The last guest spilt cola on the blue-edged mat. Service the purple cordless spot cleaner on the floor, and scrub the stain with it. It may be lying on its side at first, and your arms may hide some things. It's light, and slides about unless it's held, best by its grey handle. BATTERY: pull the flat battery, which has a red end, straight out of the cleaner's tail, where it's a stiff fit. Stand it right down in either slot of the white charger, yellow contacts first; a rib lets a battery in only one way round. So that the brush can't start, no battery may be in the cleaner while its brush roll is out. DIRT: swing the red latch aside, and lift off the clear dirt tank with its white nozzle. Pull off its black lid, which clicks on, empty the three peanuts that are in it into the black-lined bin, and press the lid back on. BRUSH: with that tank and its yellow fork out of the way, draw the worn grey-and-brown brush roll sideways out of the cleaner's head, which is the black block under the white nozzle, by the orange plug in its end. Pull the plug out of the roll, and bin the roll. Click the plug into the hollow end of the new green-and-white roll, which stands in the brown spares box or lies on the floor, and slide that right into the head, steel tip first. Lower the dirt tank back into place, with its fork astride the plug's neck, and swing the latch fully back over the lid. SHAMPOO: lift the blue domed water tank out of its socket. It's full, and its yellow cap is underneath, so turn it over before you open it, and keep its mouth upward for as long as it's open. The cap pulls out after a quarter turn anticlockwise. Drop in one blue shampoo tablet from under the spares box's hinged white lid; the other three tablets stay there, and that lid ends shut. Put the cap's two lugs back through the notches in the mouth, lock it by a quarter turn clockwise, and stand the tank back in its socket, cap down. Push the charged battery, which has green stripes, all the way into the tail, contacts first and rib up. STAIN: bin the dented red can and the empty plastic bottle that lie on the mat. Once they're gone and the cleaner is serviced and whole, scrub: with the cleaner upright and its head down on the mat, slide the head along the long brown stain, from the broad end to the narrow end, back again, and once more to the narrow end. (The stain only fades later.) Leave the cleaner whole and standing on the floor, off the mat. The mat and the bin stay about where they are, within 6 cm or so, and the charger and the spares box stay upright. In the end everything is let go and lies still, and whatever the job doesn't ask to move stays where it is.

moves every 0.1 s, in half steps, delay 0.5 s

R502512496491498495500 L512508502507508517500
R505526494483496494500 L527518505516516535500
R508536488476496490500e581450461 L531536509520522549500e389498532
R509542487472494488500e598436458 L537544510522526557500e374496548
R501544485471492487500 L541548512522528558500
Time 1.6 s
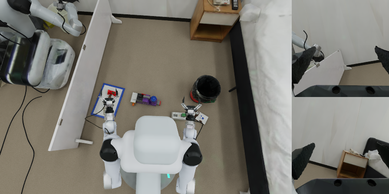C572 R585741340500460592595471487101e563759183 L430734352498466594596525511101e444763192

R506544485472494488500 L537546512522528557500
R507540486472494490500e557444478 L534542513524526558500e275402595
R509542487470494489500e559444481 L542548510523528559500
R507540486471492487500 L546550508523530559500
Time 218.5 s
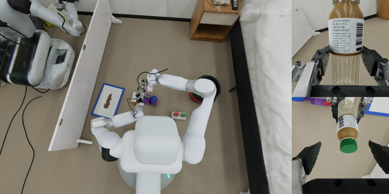C572 R496788381479594529404476510083e585678322 L490810386509509599596526489053e409761279

L502498501
hold
hold
R496520507499498502500
R494542517497496501500
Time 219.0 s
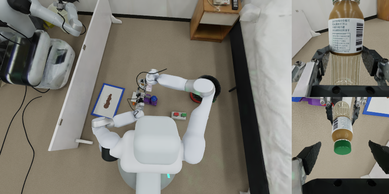C572 R495788382479593529404475510083e584679323 L490810386509508599596526490053e410762279

R493554519
R491552518e484552510
R490548515e487554507
R486544511
R486532509
R490524506
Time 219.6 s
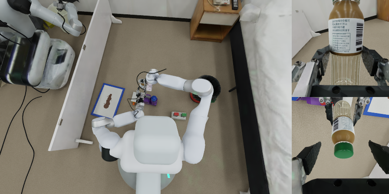C572 R494793384478594528404475509083e582683324 L490810386509508599596526490053e410762279

R496514503500498500460e500524500
R497504501500498500460e503518499
R496498498500500500460
R497498501500500500460
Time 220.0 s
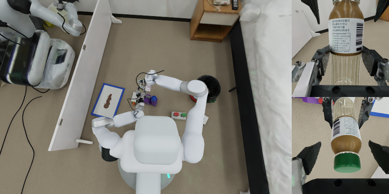C572 R493803387479594527404475509083e579691325 L490810386509508599596526490053e410762279

R497498501500500500460
R499498502500500500460
R499498502500500500460
hold
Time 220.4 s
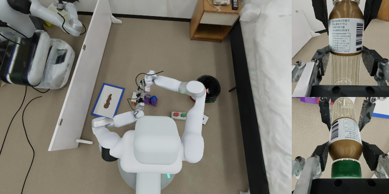C572 R492805387478594527403475508054e578695326 L491810386509508599596526489053e410762279

hold
hold
hold
L500500500499500502524
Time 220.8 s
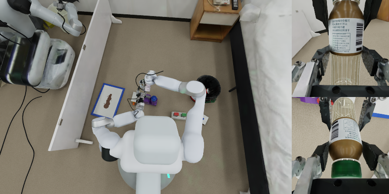C572 R492805387478594527403475508053e578695326 L490810386509508599596526490053e410762279

L500500500499500502524
L500500500500500500521
L500500500500502500507
hold
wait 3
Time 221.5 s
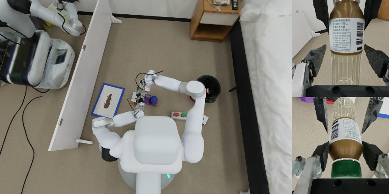C572 R492805388479594527403476509053e578695326 L490810387509508599596526490072e410762279

hold
hold
hold
hold
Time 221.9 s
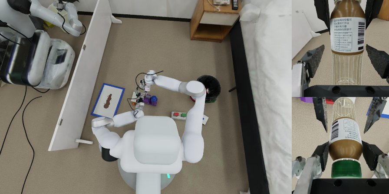C572 R492805388479594527403476509053e578695326 L490810387509508599596527489075e410761279

R501500498 L497498467
R503498499 L496494435
R537472499 L497500419
R572446501499498497490 L499498423497502501500
R604426504498498495490e588464469 L505506455487514511500
R613420500498496495490e595468459 L513514484477524522500e452464493
R620424499497498496490 L511508501473530526500e445450506
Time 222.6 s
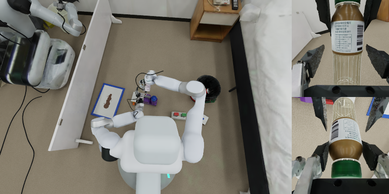C572 R492805387479594527403475509053e580694325 L490809383509507599596527489075e408761278

R624428499498498495490 L517512498469534529500
R629438499498496495490 L516510499470536532469
R633446499498496495490 L520512497468538531469
R638454499498498495490e573488441 L517512498468538531477
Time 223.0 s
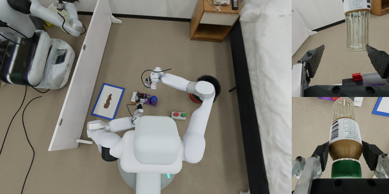C572 R507794387480595525403478507053e591688321 L490811370516515598593532480075e401758274

R638458499498498495490e567494440 L516512499470536532493
R638466499498498495490 L516514499470536532500
R640468503498498495490 L515516501469536534500
R645476503497500494490 L513516505469536534500
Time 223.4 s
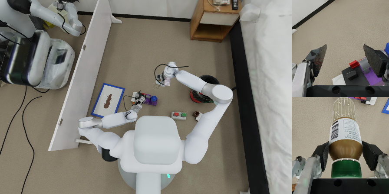C572 R533780387483596523402481505053e608681311 L493815370533542584575543449059e392746278

R668480501497500489490 L515516506472536533500
R689482501497500487490e408356495 L510518507471536534500
R699484499497502485490e424410503 L508518506471536534500e578420606
R691492500497502485490 L505516512471534534500e595414603
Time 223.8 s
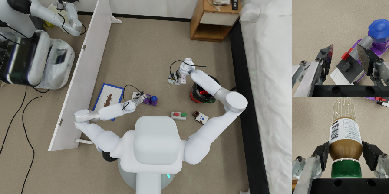C572 R559773386485596521401484502053e619675300 L497819368541569560546541421044e390734289

R671500501497500489490 L503518513470536536500
R658508499497500492490 L502516514475530532500
R658512499497500492490 L498514517480524526500
R651520499497500492490e521552520 L495510513489516517500
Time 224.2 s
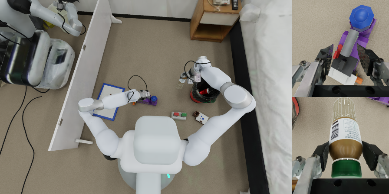C572 R585770386486597519401486499053e608650297 L501823366535589530512527405044e400723307

R650526501497500492490 L497506514494508511500e546478519
R608552500498500495490 L498502508e526482511
R572572499 L500500504
R529592497
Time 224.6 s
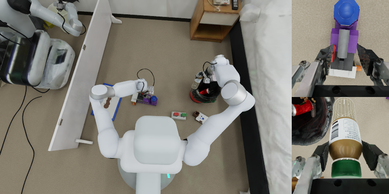C572 R618770387492598517400492497053e605649299 L503826365517598502483506402044e421710324

R512598499
R504602497
R505600496 Le507486504
R506600497 Le509484505
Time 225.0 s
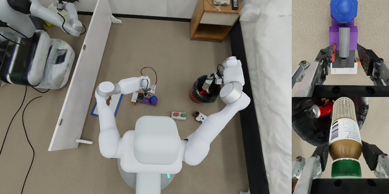C572 R642778387495599516400496496053e609662303 L503827366511599497477500403044e430706328

R505600498
R505582498
R505562498
R506530501499500497523
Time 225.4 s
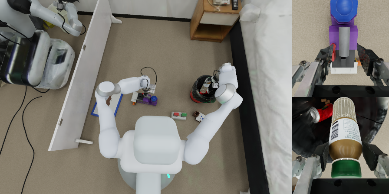C572 R643797387495599515400496496053e610675308 L503827366511599497477500403044e430706328

R504510502499500497523
R503498504501500498520
R503500499500500500507
hold
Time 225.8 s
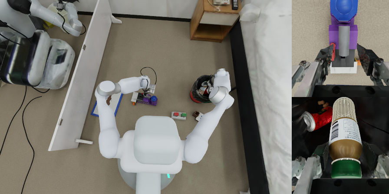C572 R644815386495599515400496496053e609689311 L502827366510599497477500403044e431704329

R504500497
R505500498
R505500498
R505500498
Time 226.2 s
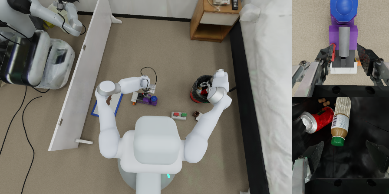C572 R644817387496599515400496496074e609692312 L503827366511599497477500403044e431704329

R504502497
R504502497
R504500497
hold
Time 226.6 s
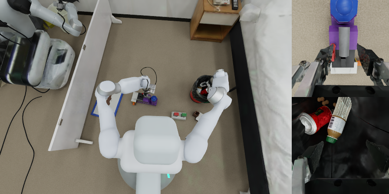C572 R643817387495599515400496496075e609692311 L503827366511599497477500403044e431704329

hold
hold
R504500497
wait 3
R503470499 L500522500
R503440499 L500544500502500501500
R498410504503502499500 L497566496
R491398500 L498572499501500503500
R442420477512502499500 L497560501
R399448459521504499500 L498546499
R359478425521504504500 L497532501
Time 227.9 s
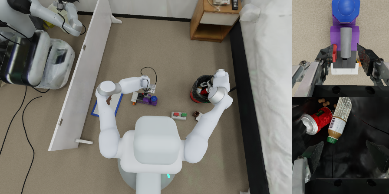C572 R644814386496599515400496496075e609688311 L503829367511599498477500403044e432705329

R362490415523502503500 L498524499
R373504401523502503489 L497512501502500501460
R382514392523504503489e561490408 L498506499502500501460
R397532381521504504492e569524414 L498502499500500500468
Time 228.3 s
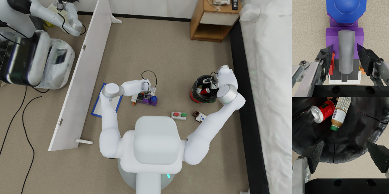C572 R640796386500597522400501498075e613668303 L504842367510599498477501403044e436713328

R403544382522502505500 L497502501500500500477
R425562380521502502500 L498502499500500500477
R438578376519504503500e545582478 L498502499500500500477
R459594375514504503500e544608484
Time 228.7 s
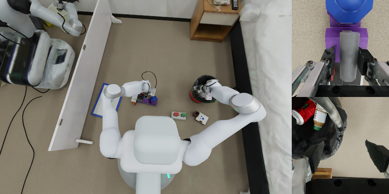C572 R618794371503591541400502502070e621654287 L504845367510600499477501403028e438716328

R468600382514504503500
R482606392513504500500
R486614392511504501500e511642506
R500620401510504498500e523656447
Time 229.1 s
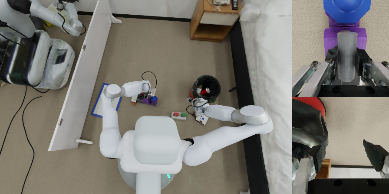C572 R603802350504581558400502504065e631662276 L504845367510600499477501403024e438716328

R512620407512506499500
R516600425509506500500
R519584438507506499500e505596403
R519548463
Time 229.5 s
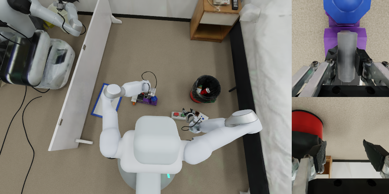C572 R597820330505573569400500506065e637686275 L504845367510600499477501403024e438716328

R514518482
R504502500
hold
hold
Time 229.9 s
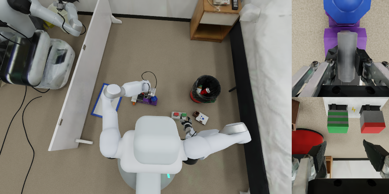C572 R596840315505567574400499508065e640711263 L504845367510599499477501403024e437716328

hold
hold
hold
hold
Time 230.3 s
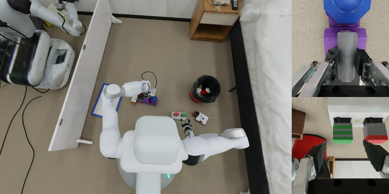C572 R598844312507566574400500510065e640717257 L504845367510599499477501403024e437716328

R502518522
R506536546501500498500
R506536550
R507530544e492528489
R508526533e496524478
R509522527
R503514515501500498460
R499506506500498500460
R503502499498500499460
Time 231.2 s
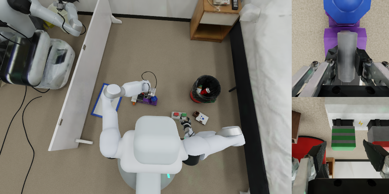C572 R598850319507566575400500509065e638721260 L504845367510599499477501403024e437716328

R501502498498500499460
R501502498498500499460
R501502498500500500460
R501482498
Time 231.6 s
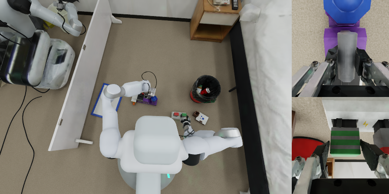C572 R599854324507566575400501509050e637725258 L504845367510599499477501403024e437716328

R501464498
R500452500e519468463
R498450499e517468459
R500444500
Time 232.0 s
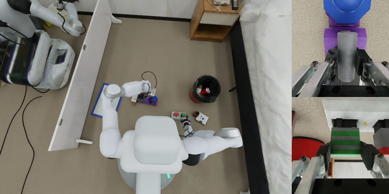C572 R599854324507566575400501509046e637724258 L504845367510599499477501403024e437716328

R497440501
R495462504
R493484505
R496496503
